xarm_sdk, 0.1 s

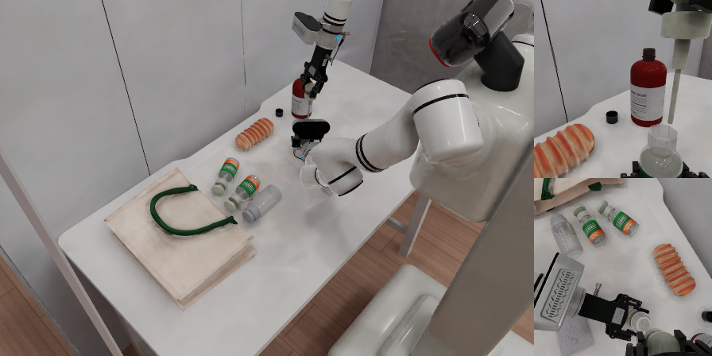R 461 -62 219, 10 25 -96, 92 -39 0, 37. L 458 -51 47, 65 -63 -42, -70 -72 -1, 45. Camera -168 789 974, 47 -50 -73, -73 -68 0
right.set_servo_cartesian([460.9, -61.8, 218.8, 179.9, -15.6, 67.3])
right.set_gripper_position(501)
left.set_servo_cartesian([458.4, -51.3, 46.7, -179.0, -65.1, -45.0])
left.set_gripper_position(603)

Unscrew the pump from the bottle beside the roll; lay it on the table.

right.set_servo_cartesian([461.7, -60.8, 225.0, 180.0, -16.0, 67.2])
right.set_gripper_position(407)
left.set_servo_cartesian([458.5, -51.4, 46.8, -179.0, -65.0, -45.0])
left.set_gripper_position(520)
